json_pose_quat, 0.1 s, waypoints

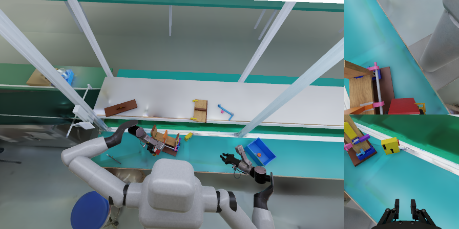R 278 -357 163, 54 56 -62, 60 -78 -18, 21. L 294 123 191, -14 -41 -90, -89 45 -7, 56. Camera 12 8 1196, 49 1 -87, 6 -100 2
{"right": {"position": [0.278, -0.357, 0.163], "rotation": [0.215, -0.865, -0.252, -0.377], "gripper": 0.021}, "left": {"position": [0.294, 0.123, 0.191], "rotation": [0.168, 0.507, -0.834, 0.142], "gripper": 0.056}}

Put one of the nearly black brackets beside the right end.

{"right": {"rotation": [0.220, -0.862, -0.253, -0.380]}, "left": {"position": [0.302, 0.162, 0.197], "rotation": [0.119, 0.572, -0.807, 0.087], "gripper": 0.015}}
